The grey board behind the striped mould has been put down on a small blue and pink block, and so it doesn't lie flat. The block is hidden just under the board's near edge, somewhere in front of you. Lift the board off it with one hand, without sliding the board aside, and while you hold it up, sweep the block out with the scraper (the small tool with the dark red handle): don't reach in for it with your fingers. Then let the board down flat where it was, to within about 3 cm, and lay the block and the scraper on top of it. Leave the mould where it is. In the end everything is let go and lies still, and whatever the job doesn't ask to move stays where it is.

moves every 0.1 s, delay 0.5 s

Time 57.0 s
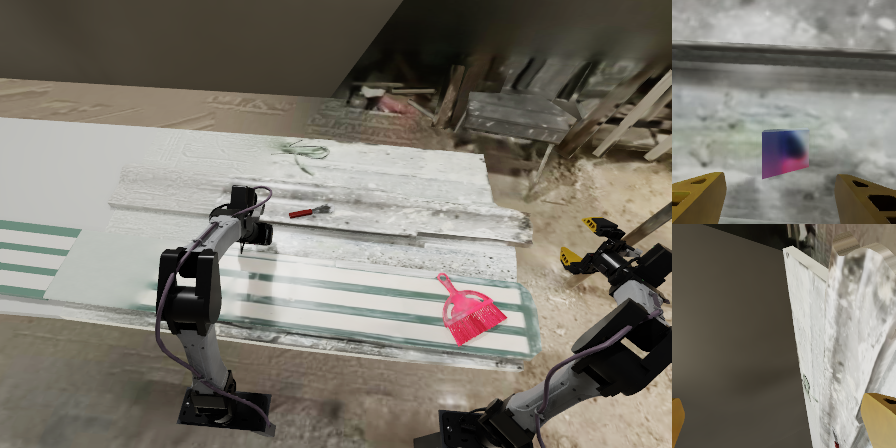C556 R656693377476529592482592466090 L441727396503591541600500491055

R496558502495493495500 L499483498504499498500
R496558502495493495500 L499483497504499498500
R496558502495493495500 L499484497504499498500
R496558502495493495500 L499484497504499498500
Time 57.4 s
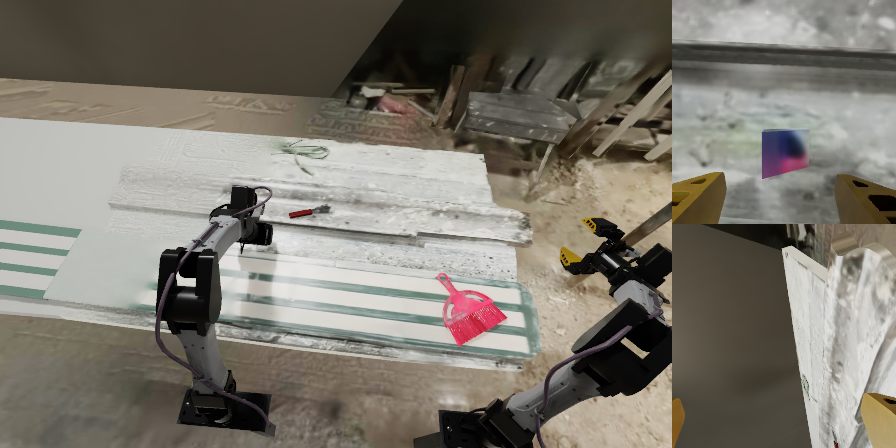C556 R656694376476529592482592466090 L441727396503591541600500491055

R497558502495493495500 L499484497504499498500
R497557501495493495500 L499483497503499498500
R498554501496494496500 L499483497503499498500
R498550501496494496500 L499484498503499498500
R498549501496494496500 L499484498503499499500
R498549501496494496500 L499484498503499499500
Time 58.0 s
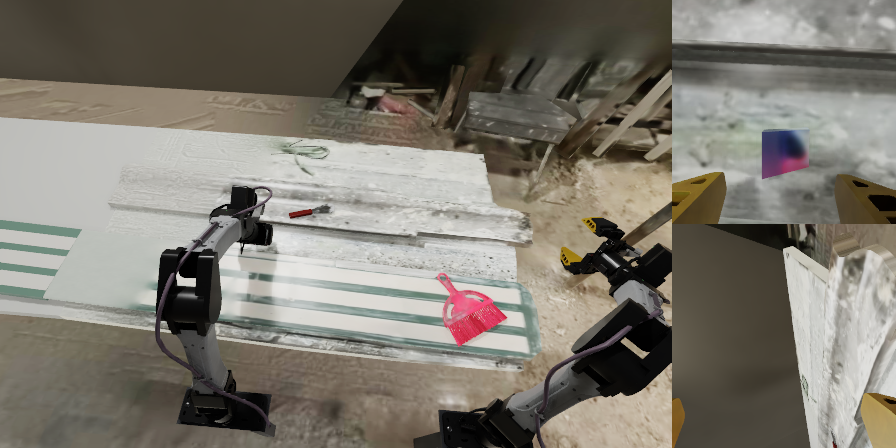C556 R657694377476529592483593466090 L441727396503591541600500491055

R498549501496494496500 L499484498503499498500
R498548501496495497500 L499484498503499498500
R498548501496495497500 L499484498503499498500
R499548501496495497500 L499489499503499499500
